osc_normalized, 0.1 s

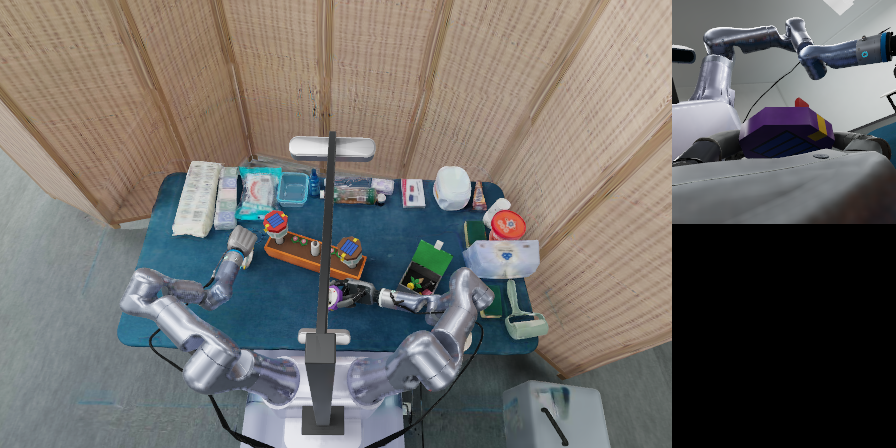R 266 -22 144, -38 82 44, 70 56 -44, 73, tips -16 85 134, -22 149 134, -28 82 85, -45 82 78, -63 85 72. L 447 293 88, 8 18 -98, 95 -32 2, 88, tips 0 72 140, 10 152 148, 16 84 79, 34 89 74, 51 88 66. Camera -188 -7 1331, 52 -1 -85, 2 -100 3

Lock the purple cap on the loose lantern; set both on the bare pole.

[0.000, 0.000, 0.000, 0.000, 0.000, 0.000, 0.47, 0.000, 0.000, 0.000, 0.000, 0.000, 0.000, 0.000, 0.000, 0.000, 0.000, 0.000, 0.000, 0.000, 0.000, 0.000, 0.006, 0.018, -0.012, 0.035, -0.003, 0.046, -0.84, 0.000, 0.000, 0.000, 0.000, 0.000, 0.000, 0.000, 0.000, 0.000, 0.000, 0.000, 0.000, 0.000, 0.000, 0.000]
